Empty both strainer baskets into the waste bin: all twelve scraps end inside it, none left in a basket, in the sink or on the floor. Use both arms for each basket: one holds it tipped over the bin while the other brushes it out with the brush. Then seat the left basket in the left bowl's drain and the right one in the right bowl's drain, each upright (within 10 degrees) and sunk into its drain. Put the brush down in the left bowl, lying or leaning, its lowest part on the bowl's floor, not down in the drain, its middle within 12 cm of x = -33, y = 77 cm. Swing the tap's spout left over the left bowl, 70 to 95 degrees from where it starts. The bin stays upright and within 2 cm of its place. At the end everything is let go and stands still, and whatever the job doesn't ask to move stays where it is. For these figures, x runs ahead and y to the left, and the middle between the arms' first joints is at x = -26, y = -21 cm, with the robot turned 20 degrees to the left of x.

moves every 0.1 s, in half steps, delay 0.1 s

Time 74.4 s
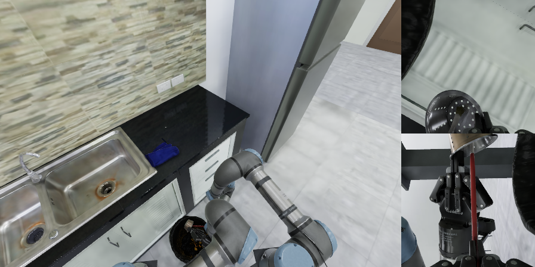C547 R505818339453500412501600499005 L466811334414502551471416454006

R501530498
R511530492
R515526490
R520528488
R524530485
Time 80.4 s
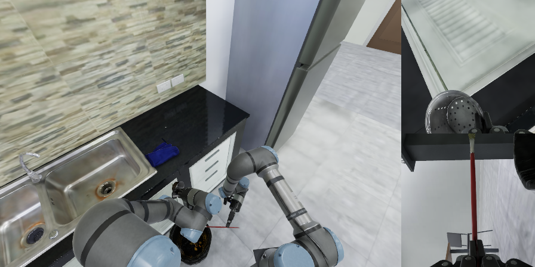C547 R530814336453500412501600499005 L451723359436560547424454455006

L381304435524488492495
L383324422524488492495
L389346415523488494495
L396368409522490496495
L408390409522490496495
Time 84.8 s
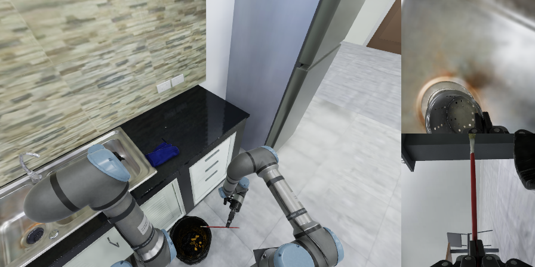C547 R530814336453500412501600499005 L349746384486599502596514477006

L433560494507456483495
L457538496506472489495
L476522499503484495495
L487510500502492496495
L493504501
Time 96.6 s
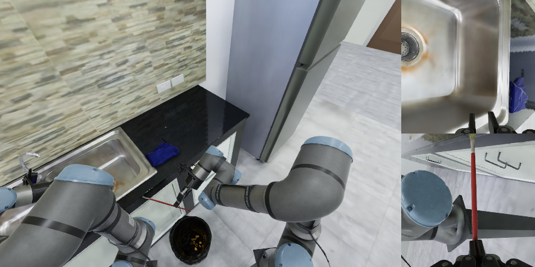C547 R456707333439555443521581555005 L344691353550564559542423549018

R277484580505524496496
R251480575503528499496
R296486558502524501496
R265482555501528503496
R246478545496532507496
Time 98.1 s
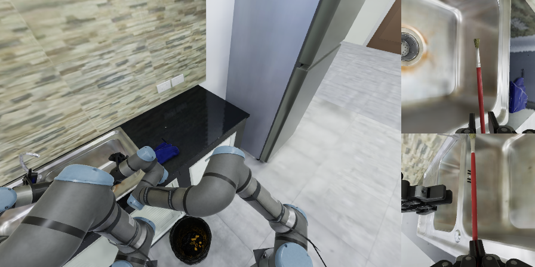C547 R364697348417546468533586538005 L344691353550564559542423549018

R487504500
R493504501
R496506503
R497506501
R499504502
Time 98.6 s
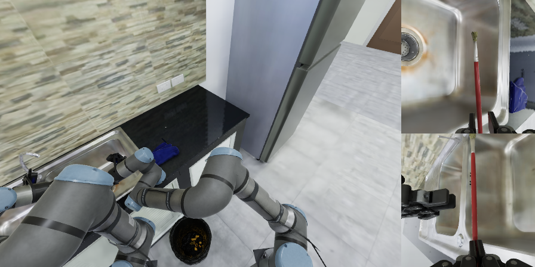C547 R361696348416545469533587537005 L344691353550564559542423549018

hold
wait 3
L505510507
L510518512498500499500
L515524519
L520530522
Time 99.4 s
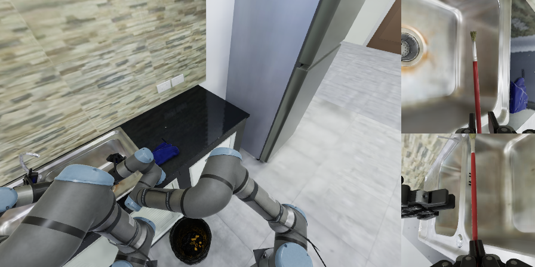C547 R361697348416545469533587537005 L344691353550564558542423549018

L523532526
L525532526
L523530526
L522528523
L518522518
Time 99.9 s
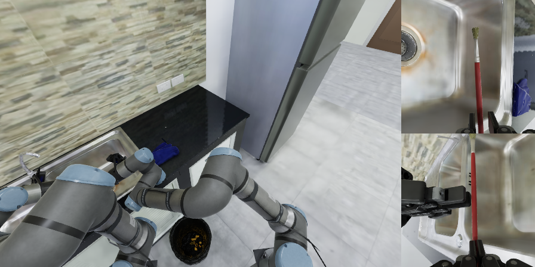C547 R361697348416545469533587537005 L347696357550564558542423549018

L515518515
L511512510
L505508507
L504506505499500497482
L503504504499500497482
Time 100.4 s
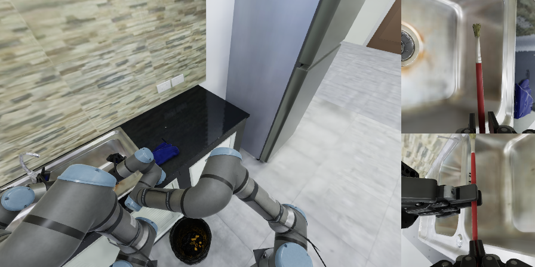C547 R361697348416545469533587537005 L349698359550564558542423549018

L504504502499500497482
hold
L502500501500500500494
L502500501500500500494
R500500500500500500522 L500500500500500500494
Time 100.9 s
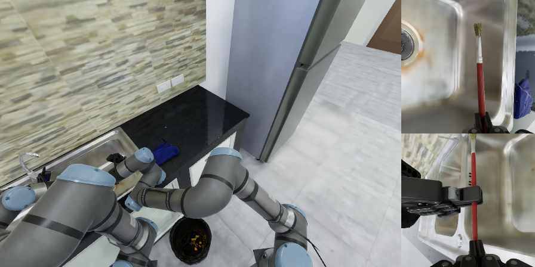C547 R361697348416545469533587537005 L349698359550564558541423549007

R500500500500500500522
R502498501500500500522
R504498502500500500522
R512494504500500500517
R519490508
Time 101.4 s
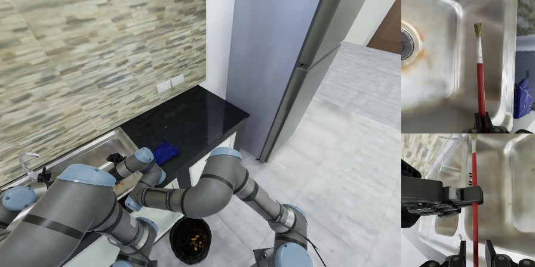C547 R361697348416545469533587537026 L349698359551564558541423549007

R521490507
R523488508
R523488508
R522488509
R520488508
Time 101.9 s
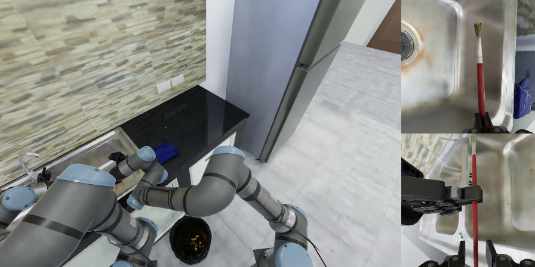C547 R364695349416545469533587537027 L349698359551564558541423549007

R517488507
R515488506
R513490505
R512490504
R512490504
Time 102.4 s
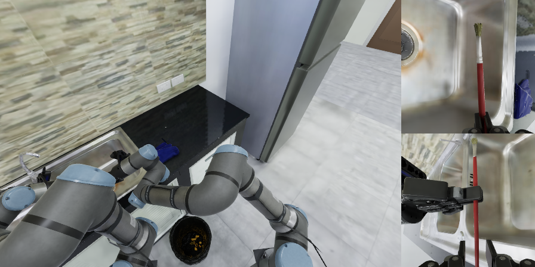C547 R366693350416545469533587537027 L349698359550564558541423549007

R510492503
R507494504
R507494504
R505494503
R505494503
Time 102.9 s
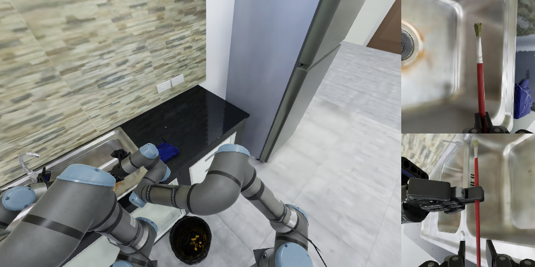C547 R367692350416545469533587537027 L349698359550564558541423549007

R505494503
R504494502
R504494502
R504494502
R504494500
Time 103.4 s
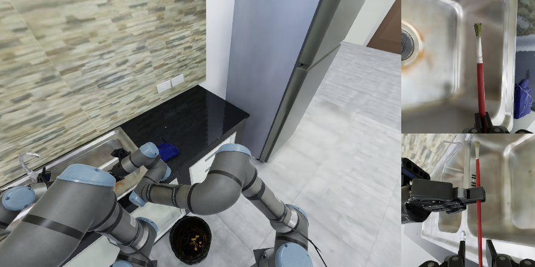C547 R368691350416545469533587537027 L349698359550564558541423549007

R504494500
R504494500
R504494502
R504494502
R504496502
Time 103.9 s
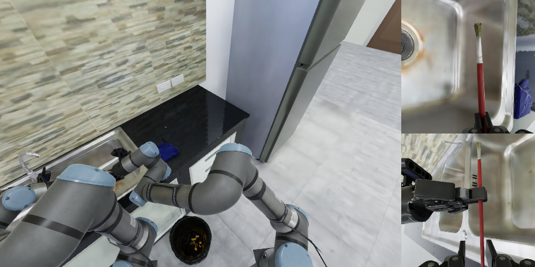C547 R368689350416545469533587537027 L349698359550564558541423549007

R504498502
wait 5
L483504493496502503494
L435514477487504511494
L362528453474508525494
L282544421458512537494
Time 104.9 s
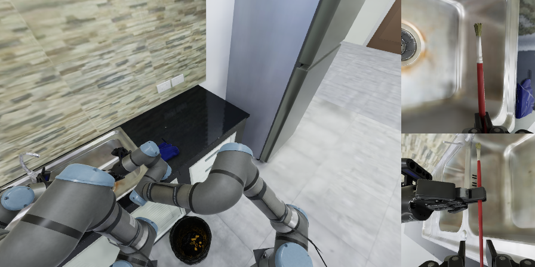C547 R369689351416545469533587537027 L347699358550566556542425551007

L306538430463510532494
L256546406454510539494
L223548386447508545494
L272538405456504536494
L253538393453502538494
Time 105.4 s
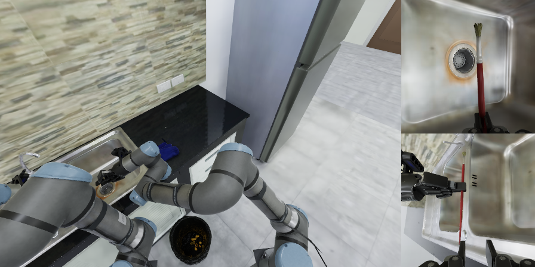C547 R369689351416545469533587537027 L314706346538585537558447562007

L269532394455500538494
L301524407463500532494
L356516431472500524494
L410508457484500514494
L451504477492500507494
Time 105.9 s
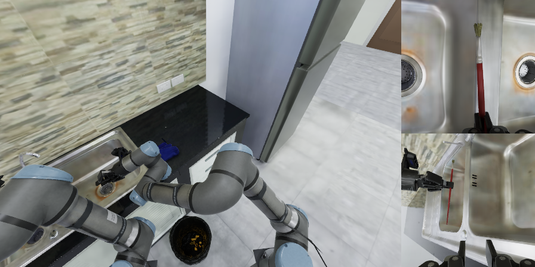C547 R369689351416545469533587537027 L283710332523596518565471570007

L476502490
L488500493
L495500497
hold
hold
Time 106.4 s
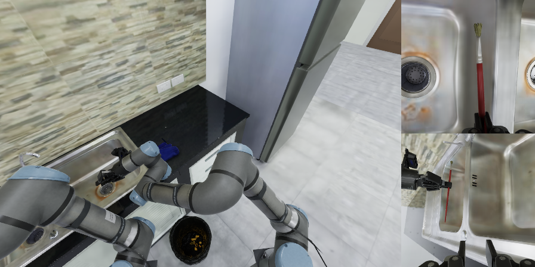C547 R369689351416545469533587537027 L279711330521597515566475571007

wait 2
L490526502
L466594500502504501494
L440682498504506502494
L427760493507510504494
L440724493505508503494
L453736491505510503494
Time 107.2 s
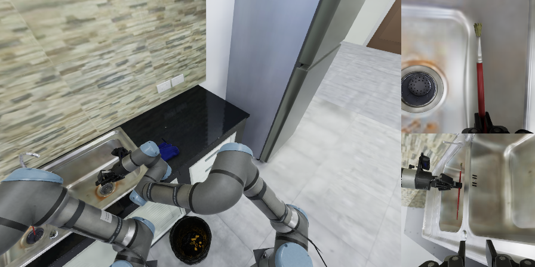C547 R369689351416545469533587537027 L272728330520597516568475569007

L469696490505508503494
L481642492504506502494
L491592495
L496552498
L500526500
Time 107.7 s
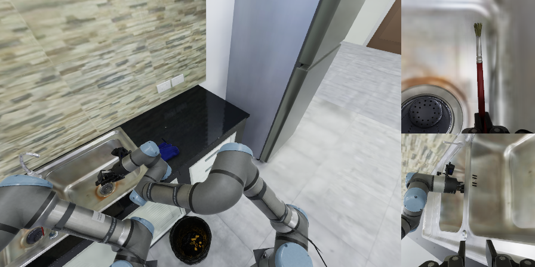C547 R369689351416545469533587537027 L267754328519597517571474566007

L502514501
L502506501
hold
hold
L502496501
